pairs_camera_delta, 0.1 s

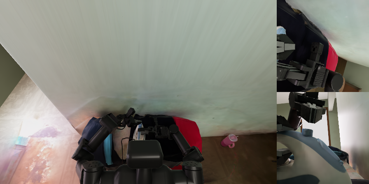R 8 334 1108, -100 -3 -3, -5 70 72, 37. L 11 258 1113, 79 20 59, 37 60 -70, 0. Camera 1183, 1 -64 -77

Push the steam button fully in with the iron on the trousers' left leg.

R: position x=+0 y=-1 z=+3 rotation rx=+0.1 ry=+0.8 rz=-0.1 grip=-37 | L: position x=+0 y=+9 z=+2 rotation rx=-0.1 ry=-0.3 rz=+0.3
